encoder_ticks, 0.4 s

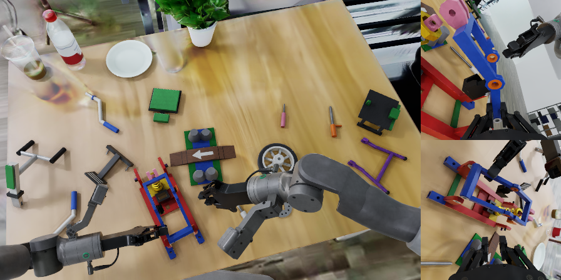R joints 59 42 -86 -108 -18 -9 37, 320 55 146, 3 72 -69, 32 65 69, 17. L joints -44 73 113 -96 -109 -12 -56, 249 146 98, 33 -94 -11, -37 -24 90, 11. Camera 123 25 878, 43 4 -90, 10 -100 0
2717,2527,1068,815,1848,1940,2465,17,1544,2874,3336,953,805,1915,1414,11

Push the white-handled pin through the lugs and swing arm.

2715,2526,1067,815,1847,1942,2464,17,1557,2852,3338,980,799,1903,1404,0
